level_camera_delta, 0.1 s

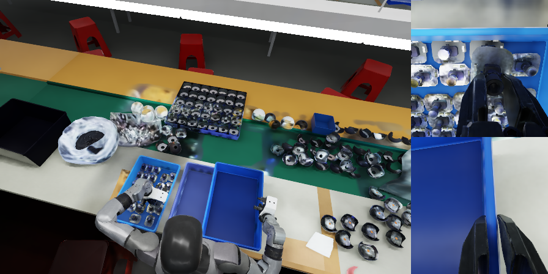R 300 985 367, 6 66 75, 97 15 -21, 11. L -215 1011 387, 16 98 -6, -29 -1 -96, 15. Camera 1120, 3 79 62, 100 -3 0

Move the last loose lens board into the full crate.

R485499505501500501489 L481499501501498500485
